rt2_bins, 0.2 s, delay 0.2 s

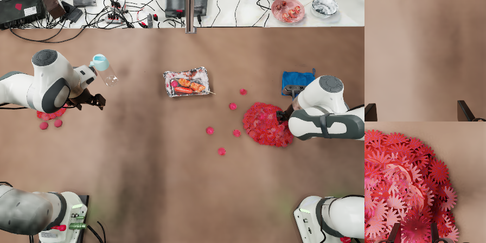R 382 -424 87, 2 1 -100, -7 -100 -1, 35. L 400 416 181, 0 0 -100, 1 -100 0, 87. Camera -2 4 1070, 36 3 -93, 2 -100 -2

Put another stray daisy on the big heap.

0 128 128 124 128 128 128 254 128 128 128 128 128 128 0
